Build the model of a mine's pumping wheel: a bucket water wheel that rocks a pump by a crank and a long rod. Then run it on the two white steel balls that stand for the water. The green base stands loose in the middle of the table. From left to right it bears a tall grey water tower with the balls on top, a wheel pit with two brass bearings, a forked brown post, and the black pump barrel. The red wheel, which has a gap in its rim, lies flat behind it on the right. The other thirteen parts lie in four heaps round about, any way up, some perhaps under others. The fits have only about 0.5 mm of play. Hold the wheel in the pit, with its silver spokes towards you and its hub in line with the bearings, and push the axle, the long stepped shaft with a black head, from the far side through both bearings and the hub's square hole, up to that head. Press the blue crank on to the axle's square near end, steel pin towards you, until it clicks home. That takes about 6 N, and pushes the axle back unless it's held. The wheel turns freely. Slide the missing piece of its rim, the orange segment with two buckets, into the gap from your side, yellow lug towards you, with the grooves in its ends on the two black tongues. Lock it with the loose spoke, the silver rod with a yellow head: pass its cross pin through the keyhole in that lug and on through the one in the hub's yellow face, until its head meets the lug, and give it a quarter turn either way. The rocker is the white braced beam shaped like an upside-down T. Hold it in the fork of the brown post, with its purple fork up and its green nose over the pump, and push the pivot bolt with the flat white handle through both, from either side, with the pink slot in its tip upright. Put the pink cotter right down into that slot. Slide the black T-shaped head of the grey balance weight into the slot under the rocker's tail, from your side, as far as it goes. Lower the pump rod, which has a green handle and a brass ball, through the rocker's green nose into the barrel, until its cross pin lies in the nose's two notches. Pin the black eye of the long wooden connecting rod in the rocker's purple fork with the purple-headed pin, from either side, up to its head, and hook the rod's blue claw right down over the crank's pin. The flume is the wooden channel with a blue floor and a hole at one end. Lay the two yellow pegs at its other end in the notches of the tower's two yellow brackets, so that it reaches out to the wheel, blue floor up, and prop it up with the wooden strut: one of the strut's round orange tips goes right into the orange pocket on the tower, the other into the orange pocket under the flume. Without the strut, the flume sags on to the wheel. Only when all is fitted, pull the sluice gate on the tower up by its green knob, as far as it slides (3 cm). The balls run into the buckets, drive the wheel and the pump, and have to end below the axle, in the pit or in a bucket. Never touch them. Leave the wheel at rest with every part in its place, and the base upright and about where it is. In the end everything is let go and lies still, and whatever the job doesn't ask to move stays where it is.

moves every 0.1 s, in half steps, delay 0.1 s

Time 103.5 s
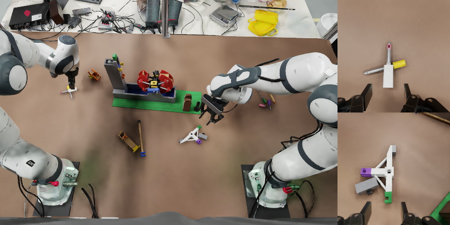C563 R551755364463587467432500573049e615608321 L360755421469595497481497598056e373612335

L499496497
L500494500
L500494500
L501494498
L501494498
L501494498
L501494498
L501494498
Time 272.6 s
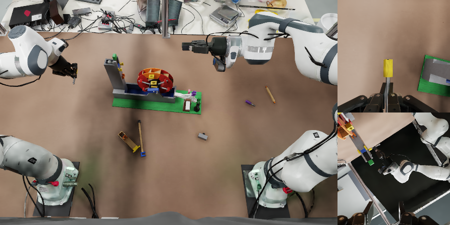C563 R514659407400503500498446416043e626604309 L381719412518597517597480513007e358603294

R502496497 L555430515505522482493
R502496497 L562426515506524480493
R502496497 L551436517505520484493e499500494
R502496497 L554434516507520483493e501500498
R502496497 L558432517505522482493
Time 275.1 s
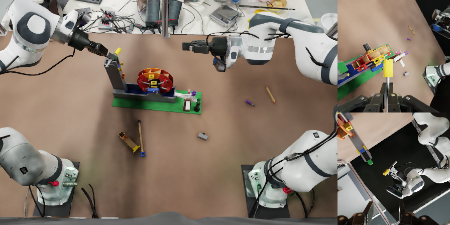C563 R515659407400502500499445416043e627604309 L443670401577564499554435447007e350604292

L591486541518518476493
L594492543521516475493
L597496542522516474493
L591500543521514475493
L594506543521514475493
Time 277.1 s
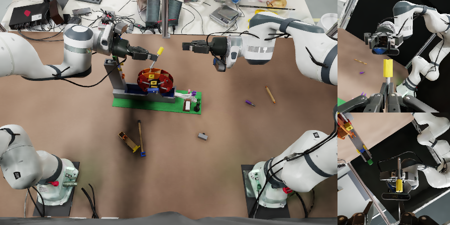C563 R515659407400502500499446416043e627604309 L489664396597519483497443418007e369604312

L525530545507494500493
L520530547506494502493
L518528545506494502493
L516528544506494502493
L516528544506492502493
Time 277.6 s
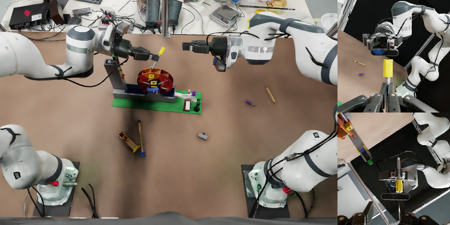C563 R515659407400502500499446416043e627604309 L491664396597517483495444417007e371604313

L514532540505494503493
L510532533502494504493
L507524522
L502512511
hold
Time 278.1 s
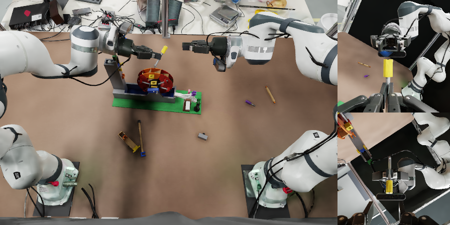C563 R515659407400502500499446416043e627604309 L493668402597518486498446416007e375605316

L495494497
L494492494
L494494494
L494494494
L494494494
L494494494
L494494494
L494496494
L494498494
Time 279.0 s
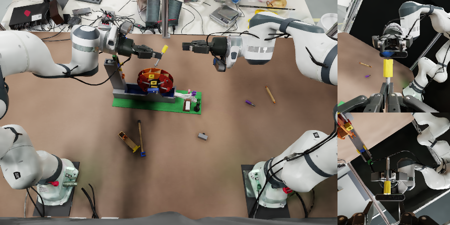C563 R515659407400503500499446416043e627604309 L493668402597519486498446416007e375605316

L494502494
L496502495
L498502496
hold
hold
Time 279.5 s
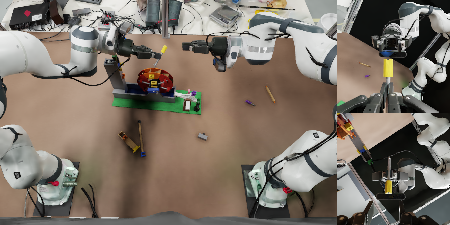C563 R515659407400503500499446416043e627604309 L492668402597518486498446416007e375605316

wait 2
R487500498500498500508
R474500500500498500508
R462500499500498500508
R453500502
R447502511
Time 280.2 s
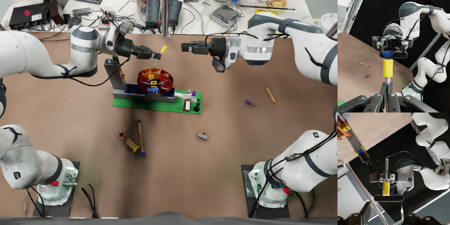C563 R513658405400502498500446416051e626604309 L492668402597518486498446416007e375605316

R443504517
R439508524
R439510527500506500500
R448510528500506500500
R454510530500508500500
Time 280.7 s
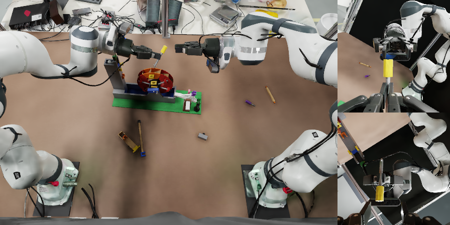C563 R506658403400502496502446416051e624604310 L492668402597518486498446416007e375605316

R459508530500508500500
R460506528500508500500
R465506527500506500500
R465506527500506500500
R465506527499508502500
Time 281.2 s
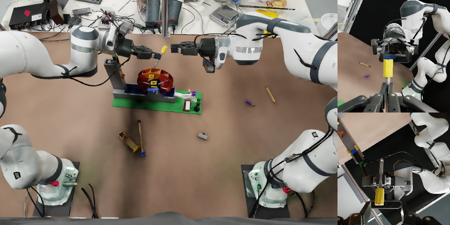C563 R502658403400503496502447415051e622605311 L492668401597518486498446416007e375605316

R461508527497508501500
R464508526498506499500
R469508525498506499500
R475508527500506500500
R478508526497508501500
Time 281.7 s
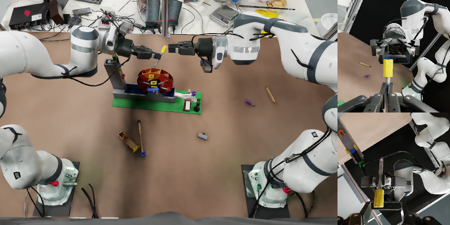C563 R500658403400503496502447415051e620605312 L492668401597518486498446416007e375605316

R478508526497508501500
R479506525497506501500
R481508521
R486506514
R492504512
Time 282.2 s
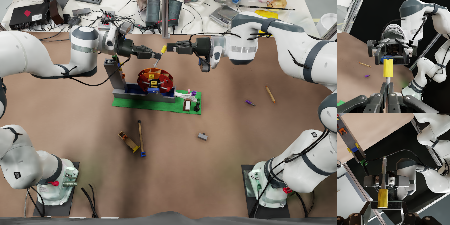C563 R497659405400502498500446416051e618605313 L492668402597518486498446416007e375605316

R499500504
R504496501
R506494499
R507494497
R507496497
R507496497
R507496497
R505496496
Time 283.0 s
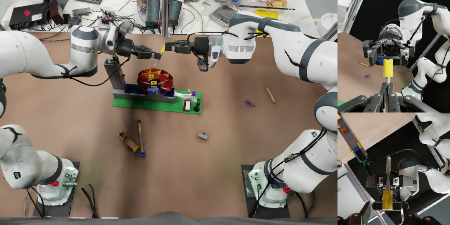C563 R496659407400503499500446416051e617606314 L492668402597518486498446416007e375605316

R504496493
R504496493
R504496493
R504496493
R504498493
R502500494
R502502494
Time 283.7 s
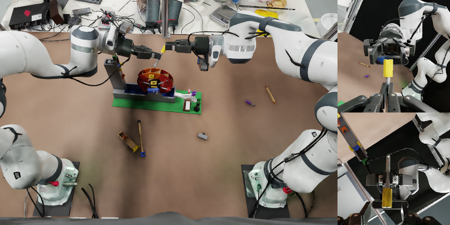C563 R497659407400502499500446416051e617606314 L492668402597518486498446416007e375605316

R502504494
R502502497
hold
hold
hold
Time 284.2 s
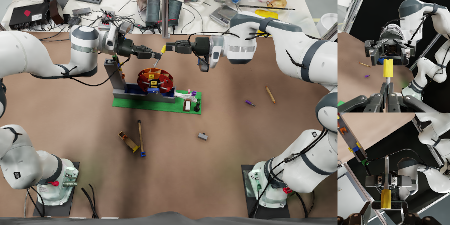C563 R497659406400502499500446416051e617606313 L492668402597518486498446416007e375605316

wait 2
R500502500500500500460
R500500500500500500460
R500500500500500500460
R500500500500500500467
R500500500500500500483
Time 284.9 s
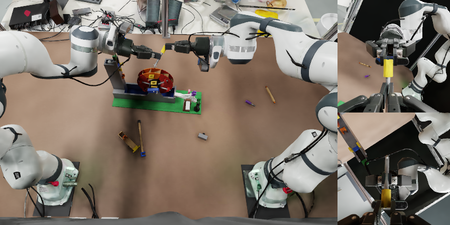C563 R497659406400502499500446416016e618606313 L492668402597518486498446416007e375605316

R498500499500500500485
R498500499500500500485
R498500499500500500485
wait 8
L500502500501500503526
L500502500499500502526
L500502500500500500525
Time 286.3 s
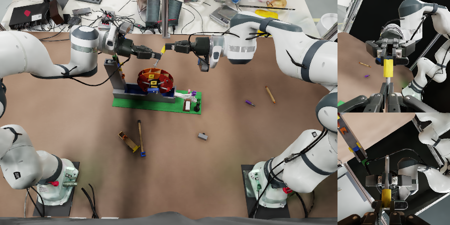C563 R497659406400502499500446416015e618606313 L492668402597519486498446416013e375605316

L500500500500500500514
R504500505
R504500508
R504500508
R504500505
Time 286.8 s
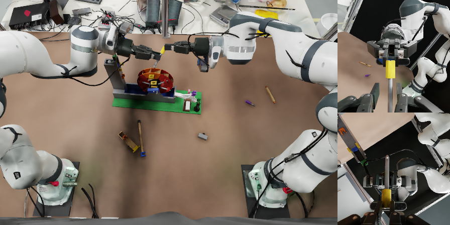C563 R497659406400502498500446416015e617606313 L492668402597519486499446416033e375605316

R502500504
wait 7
L494498501
L487496501
L479494503
L472490503
L466486501
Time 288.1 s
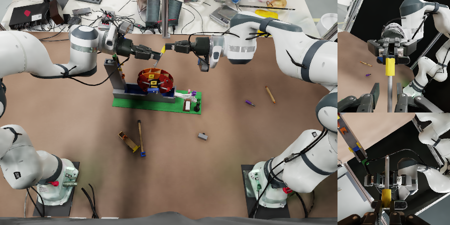C563 R497659406400502499500446416015e618606313 L491669402597520487499446416033e374605316

L461482498
L450476496
L438472495
L421470493
L407470489499500497500
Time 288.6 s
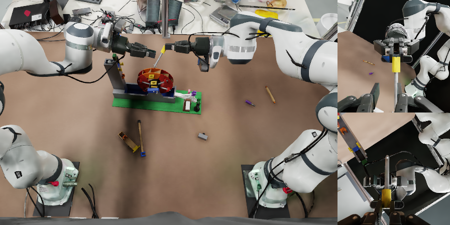C563 R497659406400502499500446416015e617606313 L486668405597521487500447415033e372605315

R483514501512500486490 L399486474503492509500
R467528502522502474490 L401500458507484522500
R452536500531500463490 L405518447512478529500
R443536496535496458490 L412530437515476532500
R453526498528494468490 L433526439512482522500
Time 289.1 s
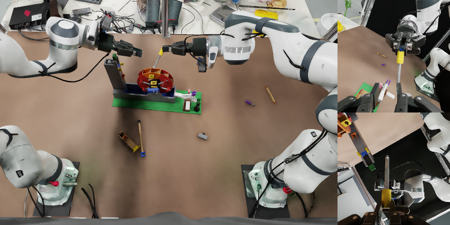C563 R494663406401514502492453412015e617606313 L470671407594535496514453413033e363603308

R457528503527494470490 L439542440508484520500
R460536510525494469490 L439558448507486522500
R461542515523494469490 L442564454506486523500
R452544514522492467490 L442572454508486524500
R447548515521492464490 L443574455509486523500
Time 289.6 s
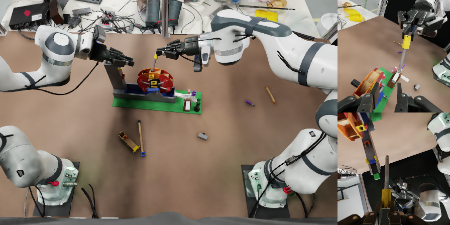C563 R488666404405531504487470405015e614606312 L460680402586550509531463412033e355603298

R447548518520492466490 L448568456507488519500
R443548517520492466490 L448572456507490519500
R442550519521490464490 L447576458507490519500
R448548521519490467490 L452566461506492516500
R450550522518490469490 L458562462507494514500
